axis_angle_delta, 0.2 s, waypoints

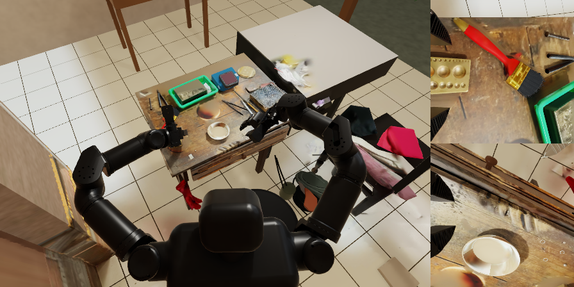R 595 -133 58, 31 43 -85, 49 70 52, 31. L 603 211 45, 59 10 -80, 17 -99 0, 78. Camera -137 38 1029, 57 -2 -82, -5 -100 -1

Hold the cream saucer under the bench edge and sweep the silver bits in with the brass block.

right position: -0.1 1.5 -0.1; rotation: 0.85 -0.28 0.45 0.2; gripper: 3.0
left position: 0.1 0.1 -0.3; rotation: 0.87 -0.48 -0.14 0.2; gripper: 7.8
